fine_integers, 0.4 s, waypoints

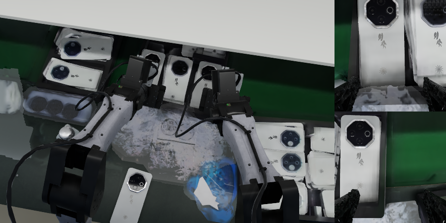R 499 -107 84, 52 -8 -85, -10 -99 3, 85. L 511 131 63, 52 -6 -85, -14 -99 -2, 85. Camera 102 3 951, 36 5 -93, 15 -99 0
49858,-10731,8444,29661,-1371,8447,8545,51098,13098,6306,29973,-2185,8428,8547

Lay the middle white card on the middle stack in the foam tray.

44396,-13328,10972,29722,-1356,9201,8481,43924,12547,8109,29762,-2118,8826,8532
